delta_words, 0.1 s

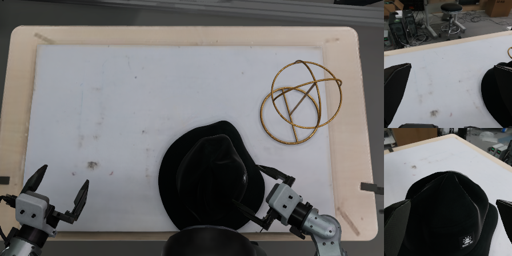R 117 864 103, -78 32 54, 57 0 82, 81. L -240 786 109, 34 26 90, 94 -1 -35, 81. Camera 1074, 0 97 25, 100 0 0

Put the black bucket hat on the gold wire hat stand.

R left 6 down 2 away 4 tipaway 0 close 4 L right 0 tipaway 0 open 1
